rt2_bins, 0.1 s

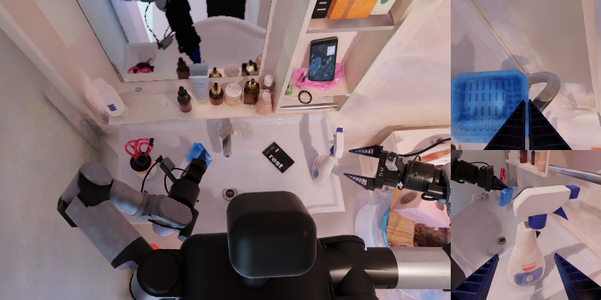R 312 -362 180, 37 89 -26, 93 -38 1, 80. L 396 109 127, 88 -28 -38, 22 -47 86, 6. Camera 13 59 1214, 33 -2 -94, -6 -100 0

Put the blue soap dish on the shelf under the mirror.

0 128 128 128 128 128 128 58 134 127 133 142 133 129 255
